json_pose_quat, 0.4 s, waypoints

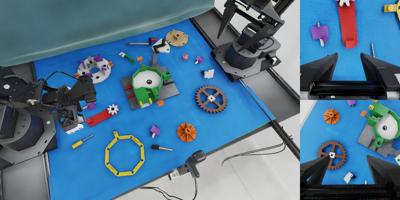R -74 -239 293, -18 55 -81, 89 44 10, 64. L -34 259 86, 4 -23 -97, -100 -3 -3, 38. Camera -331 135 646, 42 -20 -89, -39 -92 2
{"right": {"position": [-0.074, -0.239, 0.293], "rotation": [0.231, -0.487, -0.818, -0.201], "gripper": 0.064}, "left": {"position": [-0.034, 0.259, 0.086], "rotation": [0.070, 0.713, -0.691, 0.094], "gripper": 0.038}}

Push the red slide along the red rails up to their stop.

{"right": {"rotation": [0.230, -0.487, -0.818, -0.201]}, "left": {"position": [-0.034, 0.263, 0.071], "rotation": [0.080, 0.744, -0.656, 0.097], "gripper": 0.037}}
